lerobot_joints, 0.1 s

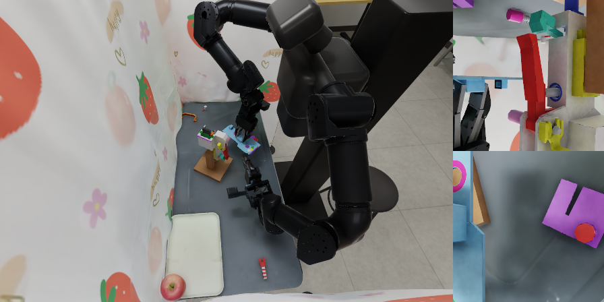R joints -95 -21 139 -139 52 6 59, 194 -30 165, 20 17 -96, -64 77 0, 30. L joints -3 60 -65 -103 105 19 -43, 187 70 144, 18 -98 -1, 1 -1 100, 17. Camera 323 575 956, -5 -56 -83, -100 10 0
{"right_j1.pos": -94.5, "right_j2.pos": -21.2, "right_j3.pos": 138.9, "right_j4.pos": -139.5, "right_j5.pos": 52.4, "right_j6.pos": 6.1, "right_j7.pos": 58.7, "right_grip.pos": 28, "left_j1.pos": -3.2, "left_j2.pos": 60.4, "left_j3.pos": -64.9, "left_j4.pos": -102.6, "left_j5.pos": 105.2, "left_j6.pos": 19.2, "left_j7.pos": -42.5, "left_grip.pos": 16}

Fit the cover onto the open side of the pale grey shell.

{"right_j1.pos": -94.4, "right_j2.pos": -21.3, "right_j3.pos": 138.8, "right_j4.pos": -139.5, "right_j5.pos": 52.4, "right_j6.pos": 6.0, "right_j7.pos": 58.8, "right_grip.pos": 0, "left_j1.pos": -3.7, "left_j2.pos": 58.7, "left_j3.pos": -64.9, "left_j4.pos": -102.9, "left_j5.pos": 105.0, "left_j6.pos": 19.0, "left_j7.pos": -41.3, "left_grip.pos": 15}
